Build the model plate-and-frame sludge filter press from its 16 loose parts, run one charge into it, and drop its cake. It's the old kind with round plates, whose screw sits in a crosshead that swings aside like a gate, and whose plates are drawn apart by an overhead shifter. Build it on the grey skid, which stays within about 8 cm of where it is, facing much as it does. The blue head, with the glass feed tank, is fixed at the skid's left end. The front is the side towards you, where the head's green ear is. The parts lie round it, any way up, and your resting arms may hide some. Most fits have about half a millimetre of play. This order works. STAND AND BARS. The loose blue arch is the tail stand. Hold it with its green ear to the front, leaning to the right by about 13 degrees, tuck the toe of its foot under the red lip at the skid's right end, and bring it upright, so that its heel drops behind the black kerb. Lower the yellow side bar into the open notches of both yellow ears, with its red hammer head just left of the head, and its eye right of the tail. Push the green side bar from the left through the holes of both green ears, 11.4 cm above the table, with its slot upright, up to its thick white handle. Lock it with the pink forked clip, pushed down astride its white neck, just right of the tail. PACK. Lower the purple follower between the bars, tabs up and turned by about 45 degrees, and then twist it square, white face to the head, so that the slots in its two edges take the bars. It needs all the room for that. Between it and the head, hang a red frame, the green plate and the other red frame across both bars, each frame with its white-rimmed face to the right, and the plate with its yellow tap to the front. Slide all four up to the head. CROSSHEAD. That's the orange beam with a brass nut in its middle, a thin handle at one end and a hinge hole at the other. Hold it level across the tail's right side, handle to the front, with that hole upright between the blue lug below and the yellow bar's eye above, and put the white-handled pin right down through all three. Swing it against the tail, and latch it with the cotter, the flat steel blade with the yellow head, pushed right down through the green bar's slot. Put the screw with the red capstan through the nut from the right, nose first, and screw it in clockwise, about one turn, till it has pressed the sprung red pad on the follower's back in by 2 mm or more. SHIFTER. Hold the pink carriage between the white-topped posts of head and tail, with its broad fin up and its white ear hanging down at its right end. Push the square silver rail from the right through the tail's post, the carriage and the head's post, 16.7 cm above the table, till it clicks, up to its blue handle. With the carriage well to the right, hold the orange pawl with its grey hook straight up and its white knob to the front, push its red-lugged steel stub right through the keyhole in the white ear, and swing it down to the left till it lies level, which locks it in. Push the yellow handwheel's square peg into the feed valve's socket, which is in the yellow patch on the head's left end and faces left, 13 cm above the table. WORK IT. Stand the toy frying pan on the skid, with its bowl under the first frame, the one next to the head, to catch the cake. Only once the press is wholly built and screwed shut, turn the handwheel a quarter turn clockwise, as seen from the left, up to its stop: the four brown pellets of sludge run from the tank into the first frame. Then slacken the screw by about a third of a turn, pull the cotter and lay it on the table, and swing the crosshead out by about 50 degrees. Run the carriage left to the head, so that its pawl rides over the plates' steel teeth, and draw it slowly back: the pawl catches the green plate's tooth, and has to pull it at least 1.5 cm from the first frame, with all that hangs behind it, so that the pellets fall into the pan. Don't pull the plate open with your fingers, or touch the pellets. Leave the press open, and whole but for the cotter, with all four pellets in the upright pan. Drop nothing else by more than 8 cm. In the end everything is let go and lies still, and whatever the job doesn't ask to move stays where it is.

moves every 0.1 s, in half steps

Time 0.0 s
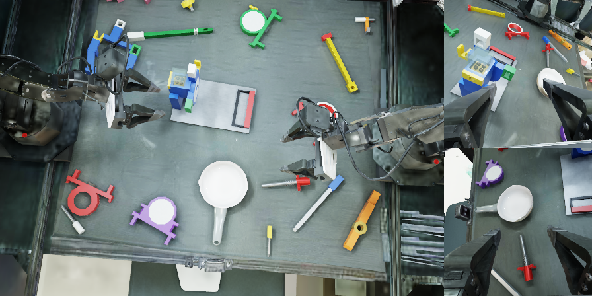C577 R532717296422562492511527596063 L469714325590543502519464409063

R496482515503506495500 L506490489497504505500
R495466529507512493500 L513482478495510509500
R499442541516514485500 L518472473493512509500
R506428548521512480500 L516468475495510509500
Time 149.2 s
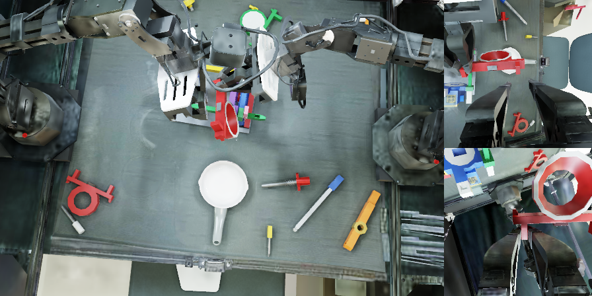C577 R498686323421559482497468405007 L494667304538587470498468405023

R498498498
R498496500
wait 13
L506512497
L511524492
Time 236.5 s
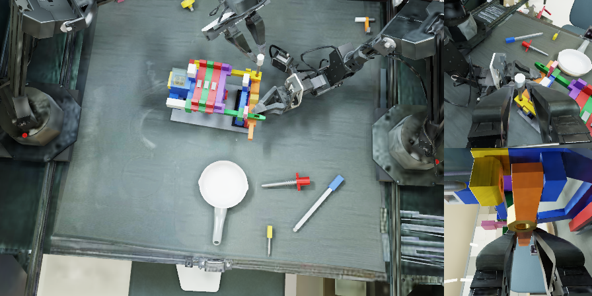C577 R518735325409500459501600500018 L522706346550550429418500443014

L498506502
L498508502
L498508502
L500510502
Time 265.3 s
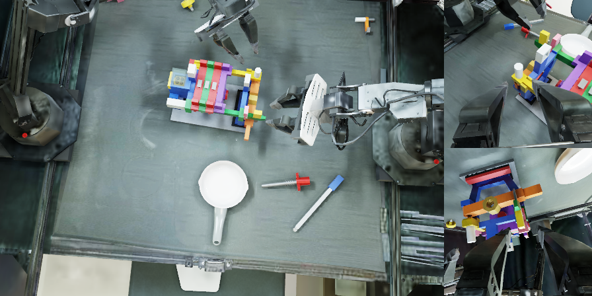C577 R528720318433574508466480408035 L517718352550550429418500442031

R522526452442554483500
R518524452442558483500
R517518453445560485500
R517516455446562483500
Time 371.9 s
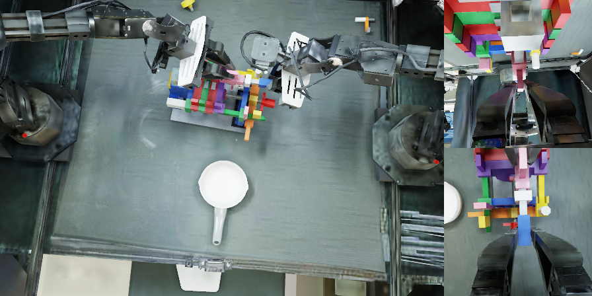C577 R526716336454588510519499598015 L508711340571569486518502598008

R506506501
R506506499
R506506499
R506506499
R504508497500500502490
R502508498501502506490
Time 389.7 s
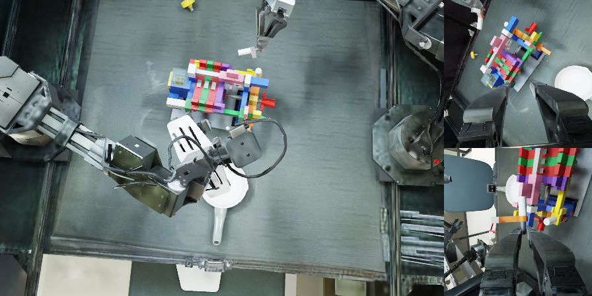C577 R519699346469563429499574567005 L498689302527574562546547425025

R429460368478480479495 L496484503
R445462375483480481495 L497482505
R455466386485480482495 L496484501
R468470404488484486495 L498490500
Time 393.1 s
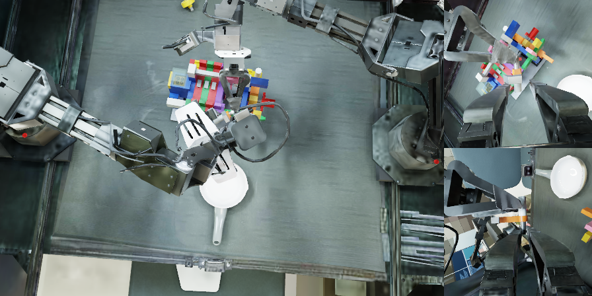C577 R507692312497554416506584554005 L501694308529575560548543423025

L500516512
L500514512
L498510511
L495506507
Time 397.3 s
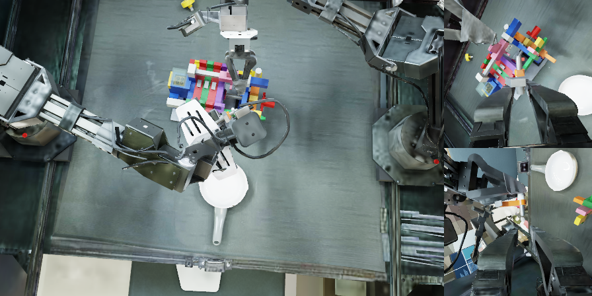C577 R509686319497558418508582557015 L501696310528575560548543424011

R611452512559524486500 L506516509485482494490
R638462503567528487500 L508530521476468492490
R645482504566528485500 L512538526470460491490
R646502512562528486500 L515546532464450490490
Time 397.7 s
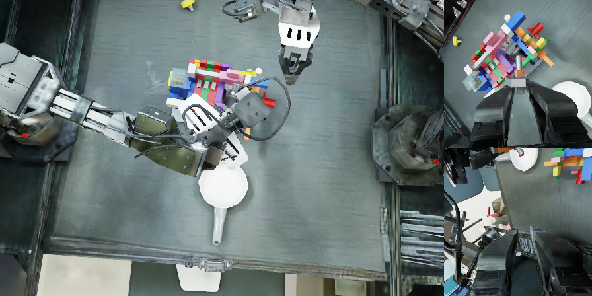C577 R531678321491583446523555580015 L502700312522581555562532429011

R645514517561528488500 L517550532460442488490
R644526525559528490500 L517550532458438489490
R641536529557526491500 L517550532458436489490
R625546532549524492500 L519546527462442490490
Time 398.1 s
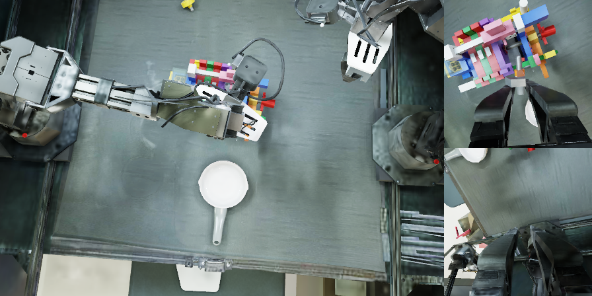C577 R561679325487598485540519589015 L505710319509592538590509457011

R609554533543520493500 L518542525466448491490
R574566528531516493500 L516544522472460492490
R548572522521512492500 L513546520479468495490
R521568515511506494500 L507546515488484498490
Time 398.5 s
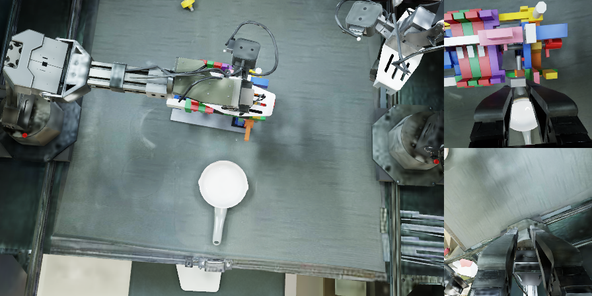C577 R574686329486599503548504588015 L509716323507596526598499479011

R508562509505502493500 L498544512494494501490
R499544506501502494500 L495530507
R497528505499502492500 L494516501
R495518505499502494500 L494510499
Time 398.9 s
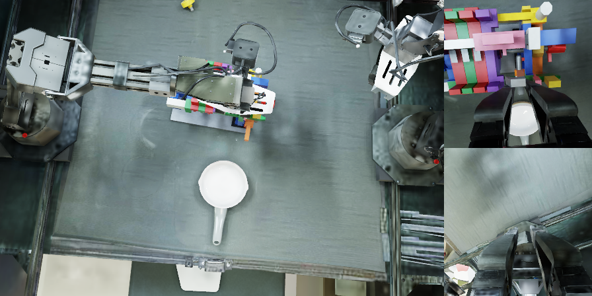C577 R575692329486599506548502588015 L509720325507597524598498481011

R495518505499502494500 L494508499
R495516505499502494500 L492510499
R495516505499502492500 L492508499
R497512505499502494500 L496504501
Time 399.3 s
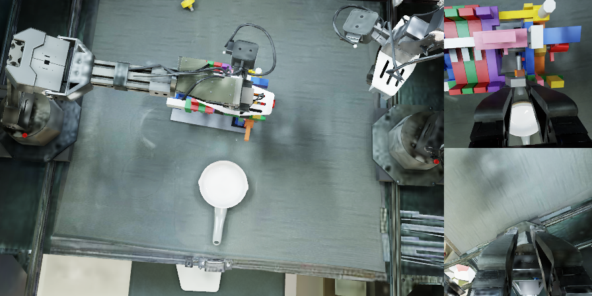C577 R575693329488599505549501587015 L509721325506597524598499481011

R498508502
hold
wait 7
L500502502502498500490
L501504506502494502490
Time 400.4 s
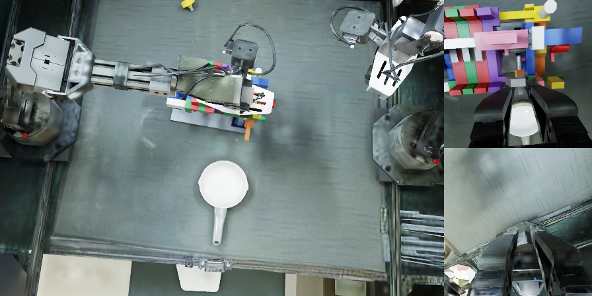C577 R575694330489599505549501587015 L508722325505597524598499482011

L501504506
L501504508
L505498507
L507496507
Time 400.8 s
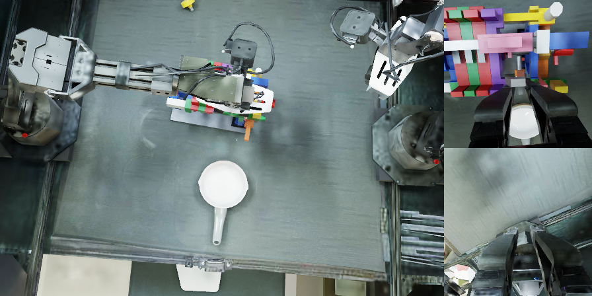C577 R575694330489599505549501587015 L508722326503597524599501484011

L507496507
L507498505
L507498507
L507498505
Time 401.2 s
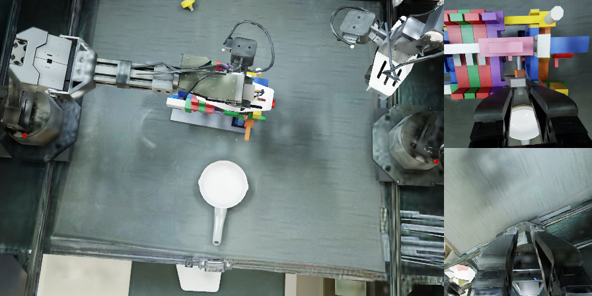C577 R575694330489599505549501587015 L508723327503597524599501485011

L507496507
L508496509
L507498507
L508496509
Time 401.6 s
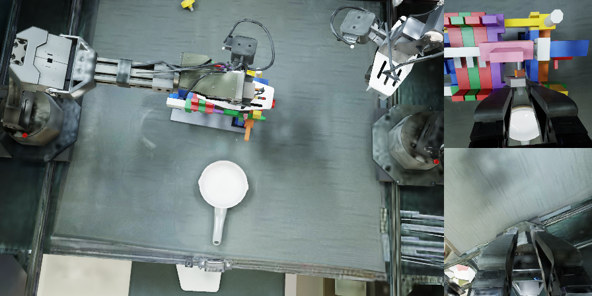C577 R575694330489599505549501587015 L508722328503597524599501484011

L508496511
L508494513
L509496515
L509496517
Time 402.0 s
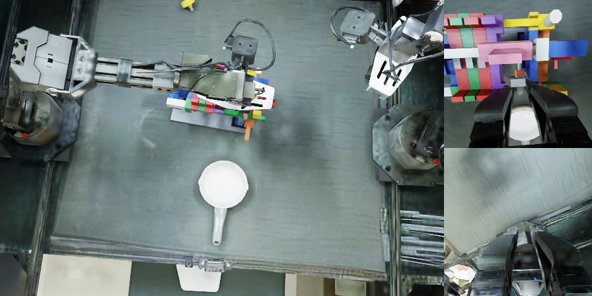C577 R575694330489599505549501587015 L508722328503597524599501484011

L508494521
L508496525
L509496527
L509496529
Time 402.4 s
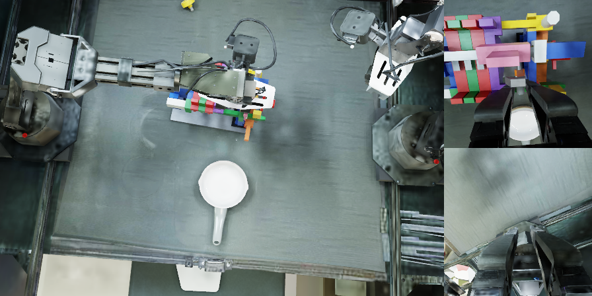C577 R575694330489599505549501587015 L509722328504597524598500483011

L507496527
L504498526
L504498524
L503498520
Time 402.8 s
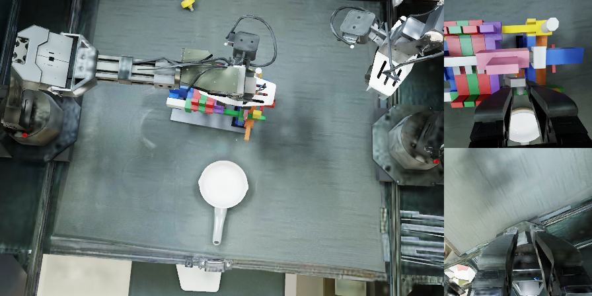C577 R575694330489599505549501587015 L509722330504597524599500483011

L503496516
L503498516
L503498516
L503496518
L502498514
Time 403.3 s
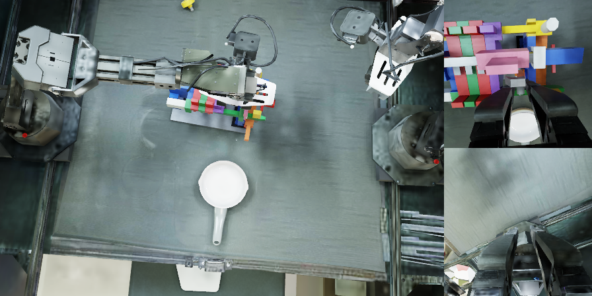C577 R575694330489599505549501587015 L509722330504597524599501483011

L500500500500500500490
L500500500
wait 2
L498500500
L498498498502498500490
L500498498501498494490
L500498498500500488490
L500498502500500490490
L501496508
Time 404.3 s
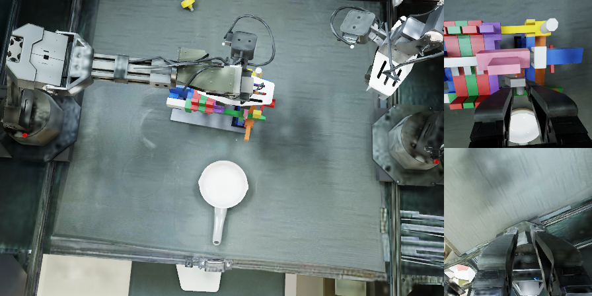C577 R575694330489599505549501587015 L509722330507597524599497483011

L499498508503500508490
L500500500500500500490
L500500500500500500490
hold
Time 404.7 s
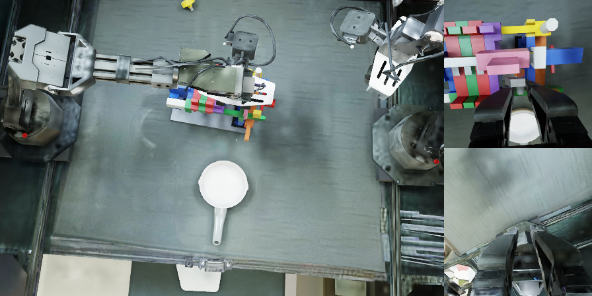C577 R575694330489599505549501587015 L509722330506597524599498483011

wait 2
L497498494
L494500491
L494500491
L494500491
L496500490
L496500490
L494502491
L494500491
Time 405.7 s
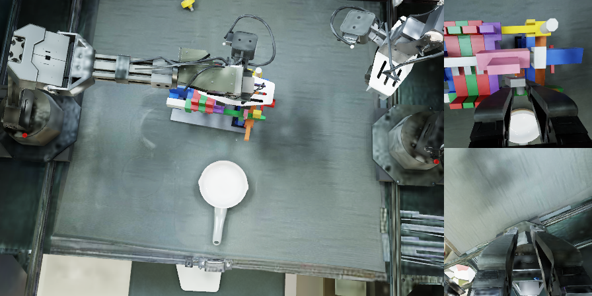C577 R575694330489599505549501587015 L509722330506597524599498484011

L496500490
L495500493
L494500491
L495500493
L496498490
L495500493
L494500491
L497500492
L497500492
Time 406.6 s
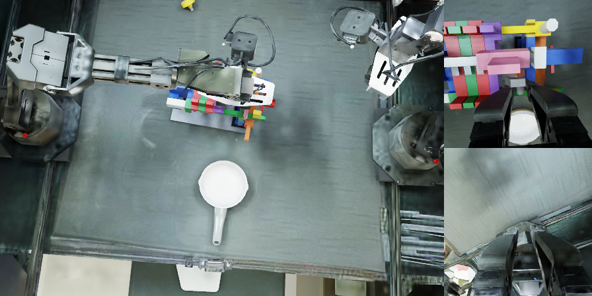C577 R575694330489599505549501587015 L509722330507597524599497483011

L497500494
L497498492
L497500492
L499500494
L501500494
L501500494
L501500492
L501500494
L501500496
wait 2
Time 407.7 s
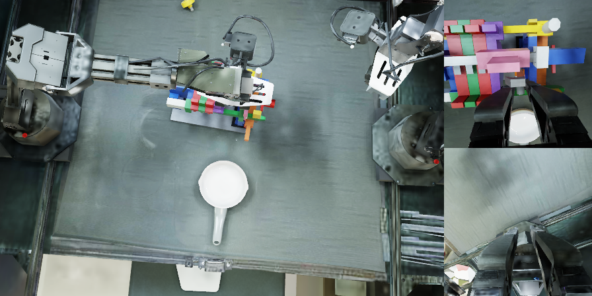C577 R575694330489599505549501587015 L509722330506597524599498484011

L502500500514500500490
L501502504531498501490
L503502506526500500490
L500500500500500500490
